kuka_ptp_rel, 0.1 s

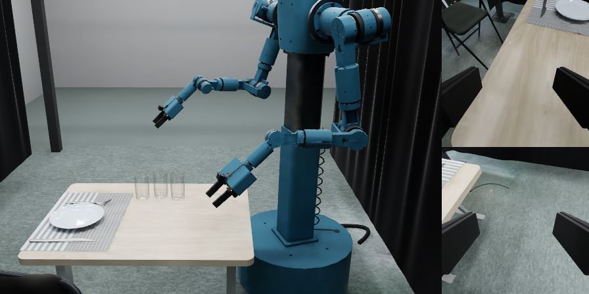R joints 110 -90 74 78 -10 -52 -157, 587 -416 199, 73 -2 -68, -4 -100 -1, 72. L joints -80 -89 105 -102 18 44 -23, 538 418 168, 76 0 -65, 1 -100 1, 72. Torso joints 317. Base. Camera 937 1784 875, -28 -90 -34, -95 30 0

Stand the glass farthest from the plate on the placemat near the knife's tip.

SET_base({forward 5.3, left -0.1, turn_left -0.56})
